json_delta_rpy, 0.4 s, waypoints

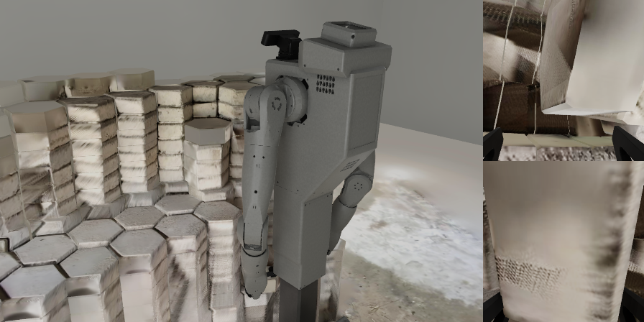R 280 -166 636, 71 59 -38, 30 23 93, 80. L 249 43 674, 75 -62 -25, -36 -7 -93, 88. Camera -1037 1148 1836, 73 -59 -34, -63 -78 0

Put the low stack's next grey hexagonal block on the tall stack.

{"right": {"position": {"x": 5.7, "y": 0.4, "z": 22.0}, "rotation": {"roll": -0.8, "pitch": 0.8, "yaw": -0.7}, "grip": 0.43}, "left": {"position": {"x": -0.1, "y": 0.1, "z": -0.1}, "grip": 1.00}}
